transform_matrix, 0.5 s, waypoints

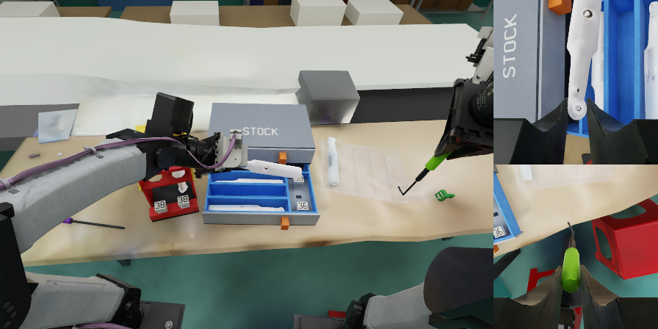R 256 -333 313, 47 -10 -87, -22 -98 0, 17. L 323 53 153, 37 -75 -54, -86 -7 -50, 18. Camera -69 -6 628, 64 3 -77, 7 -100 2
right matrix: 0.853 -0.218 0.474 0.256 -0.191 -0.976 -0.104 -0.333 0.486 -0.002 -0.874 0.313; gripper: 0.017
left matrix: -0.339 -0.863 0.374 0.323 -0.657 -0.067 -0.751 0.053 0.673 -0.501 -0.545 0.153; gripper: 0.018

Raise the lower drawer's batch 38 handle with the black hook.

right matrix: 0.851 -0.218 0.477 0.256 -0.194 -0.976 -0.100 -0.333 0.487 -0.008 -0.873 0.313; gripper: 0.000
left matrix: -0.270 -0.912 0.310 0.305 -0.617 -0.084 -0.783 0.043 0.739 -0.403 -0.540 0.115; gripper: 0.000
